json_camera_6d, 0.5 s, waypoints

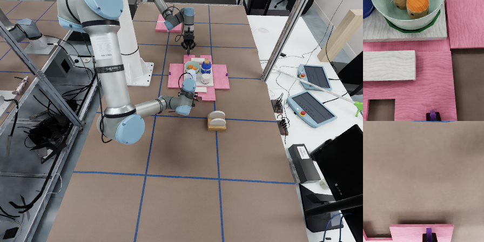R 43 -167 1285, 1 8 100, -100 -2 1, 9. L 58 -575 1563, -1 76 65, -100 -2 2, 9. Camera 1004, 0 -56 -83
{"right": {"position": [0.043, -0.167, 1.285], "rotation": [-0.020, 0.997, -0.076, -1.000, -0.019, 0.011], "gripper": 0.009}, "left": {"position": [0.058, -0.575, 1.563], "rotation": [-0.028, 0.646, -0.763, -1.000, -0.022, 0.018], "gripper": 0.009}}

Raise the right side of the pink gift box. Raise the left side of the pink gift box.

{"right": {"position": [0.043, -0.203, 1.261], "rotation": [-0.027, 0.979, -0.203, -1.000, -0.025, 0.015], "gripper": 0.000}, "left": {"position": [0.056, -0.583, 1.520], "rotation": [-0.026, 0.698, -0.716, -1.000, -0.025, 0.012], "gripper": 0.000}}
